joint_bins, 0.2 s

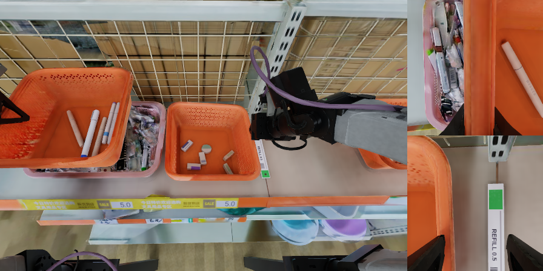R joints 23 91 58 -29 5 22, 353 -175 104, 47 10 -87, 3 -99 -10, 52. L joints 27 88 85 -73 20 20, 307 402 221, 36 -21 -91, 3 -97 23, 13. Camera 53 4 553, 53 -2 -85, -1 -100 1

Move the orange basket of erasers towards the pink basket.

128 128 128 129 129 129 149 128 128 128 128 128 128 0
